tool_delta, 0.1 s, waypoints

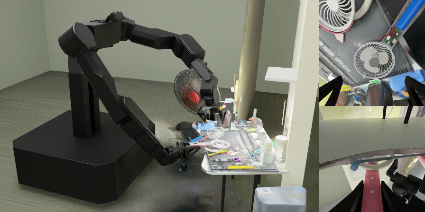R 181 783 1576, 95 -25 18, -18 0 98, 27. L 280 713 1729, 20 98 1, -82 17 54, 99. Base. Camera 806, 0 34 94, 100 0 0

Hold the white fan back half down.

R500500500500500500473 L498500500500500500501 B500500500
